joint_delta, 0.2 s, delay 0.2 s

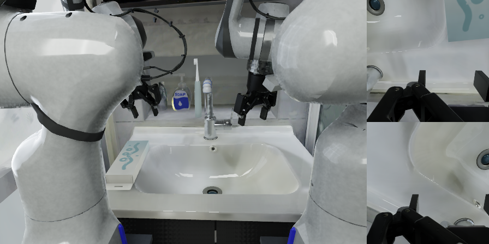R joints 20 7 -13 -147 19 162 -46, 482 -148 88, 14 10 -99, -56 83 0, 89. L joints 5 3 -5 -148 -35 161 40, 492 196 117, 23 -19 -96, 18 97 -15, 69. Camera -305 -6 375, 94 9 -34, 8 -100 -5

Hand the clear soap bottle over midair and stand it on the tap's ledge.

L511530445569005548999481
